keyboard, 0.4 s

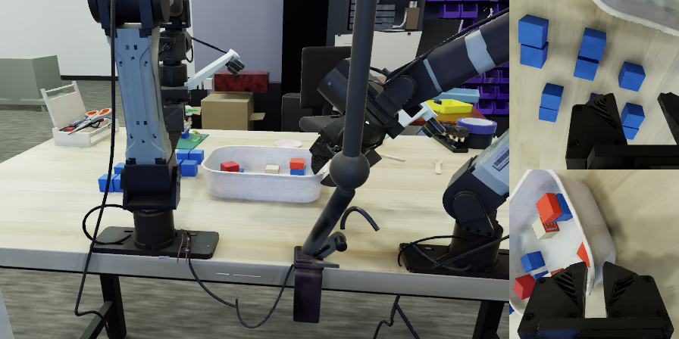R 132 291 731, -25 72 65, 61 64 -47, 17. L -168 240 829, -2 100 5, 13 5 -99, 48. Camera 349, 0 36 93, 100 0 0

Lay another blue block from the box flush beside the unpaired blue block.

R> x1 L> d29 r2 w8 q16 x1
